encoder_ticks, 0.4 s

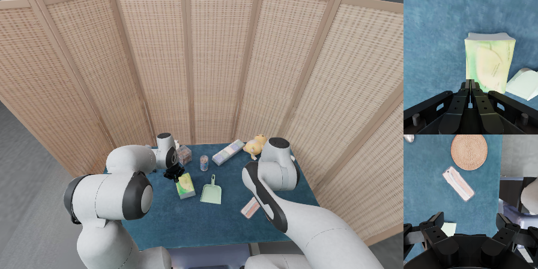R joints 0 -39 0 -155 0 113 44, 323 -252 302, -4 -1 -100, -100 -1 4, 85. L joints 20 10 -26 -133 -4 131 -67, 469 173 138, -19 -10 -98, 31 -95 4, 1. Camera -74 20 1101, 69 0 -73, 0 -100 0
2045,1599,2053,287,2043,3334,2554,85,2272,2161,1752,537,2008,3543,1283,1

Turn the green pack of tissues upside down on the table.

2045,1599,2053,287,2043,3334,2554,85,2263,2209,1761,536,2035,3589,1266,0
